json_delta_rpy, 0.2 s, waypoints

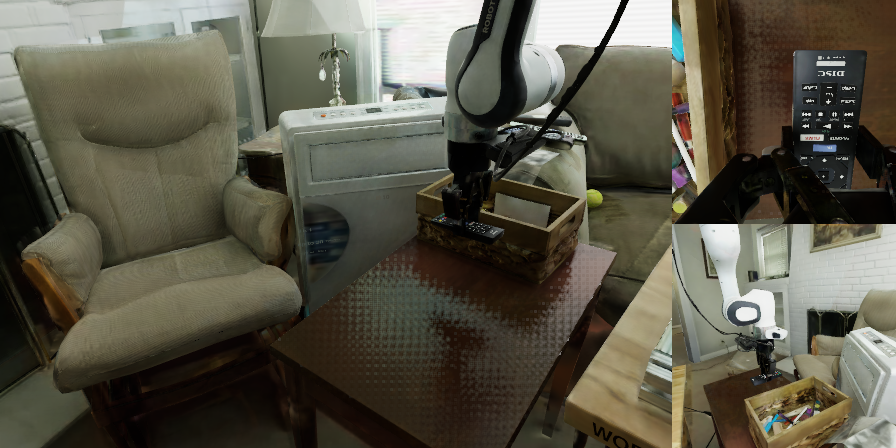R 420 2 132, -5 1 -100, -4 100 1, 45. Camera 38 683 541, 65 -60 -46, -70 -72 -6

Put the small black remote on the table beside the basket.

{"arm": {"position": {"x": 5.7, "y": 4.7, "z": -70.4}, "rotation": {"roll": -0.8, "pitch": 0.1, "yaw": -1.5}, "grip": 0.07}}
